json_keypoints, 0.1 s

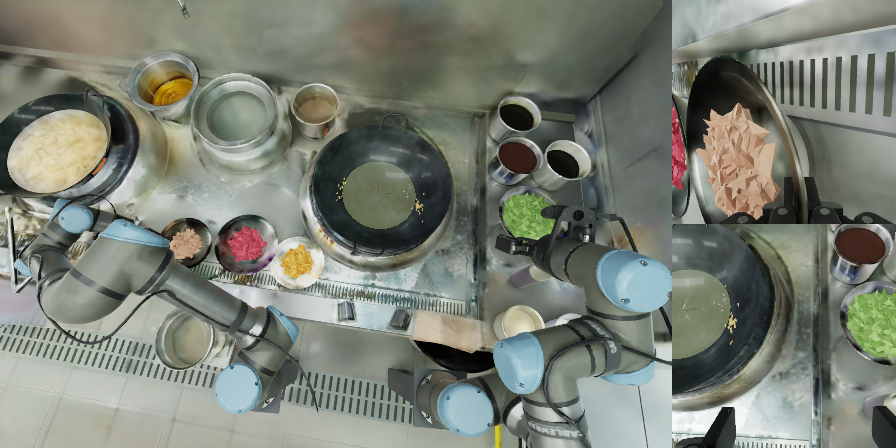R 370 -344 483, 48 0 -88, -1 -100 0, 88. L 421 679 47, -5 -72 -69, 5 69 -72, 8. Camera 109 45 1207, 34 3 -94, 8 -100 0
{"right": {"points": [311.9, -343.4, 587.8, 370.6, -290.1, 483.0, 369.2, -397.7, 482.7]}, "left": {"points": [427.0, 765.5, 130.0, 421.9, 688.9, 36.7, 420.5, 669.7, 56.7]}}

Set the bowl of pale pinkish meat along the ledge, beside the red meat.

{"right": {"points": [311.9, -343.4, 587.9, 370.6, -290.1, 483.0, 369.2, -397.7, 482.7]}, "left": {"points": [427.0, 765.4, 126.9, 421.6, 686.2, 36.5, 420.7, 672.3, 50.9]}}
